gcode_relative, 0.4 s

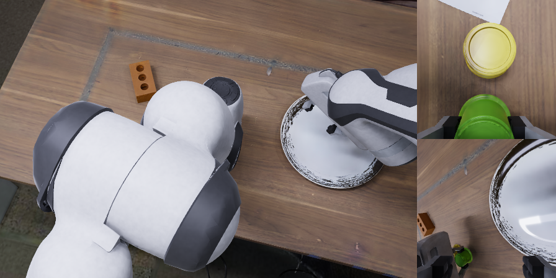R 543 -65 169, 5 53 -85, -28 -81 -52, 64. L 474 137 39, 0 -1 -100, 100 0 0, 40. Camera 76 66 1042, 38 9 -92, 24 -97 0

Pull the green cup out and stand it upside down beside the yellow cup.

T1 G91 G1 X6.6 Y-3.9 Z-5.2 A-5.4 B1.1 C-1.2 S65.2
T2 G91 G1 X0.0 Y-0.2 Z-5.7 A0.0 B0.0 C0.0 S37.1
